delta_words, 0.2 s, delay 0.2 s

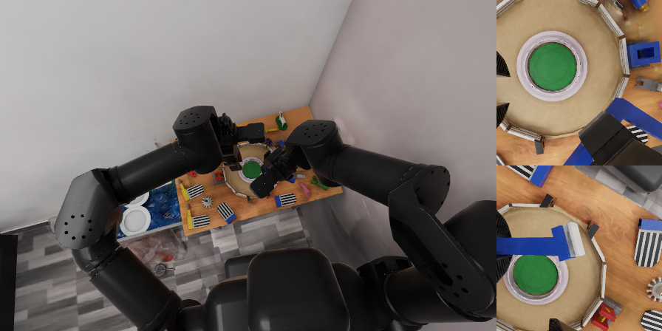R 58 743 218, -20 98 8, -69 -20 70, 14. L -45 752 254, 22 97 -10, 4 -11 -99, 23. Camera 908, -1 95 31, 100 1 0

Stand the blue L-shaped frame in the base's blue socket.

R left 4 down 8 near 12 tipnear 1 cw 1 close 14 L right 0 open 1
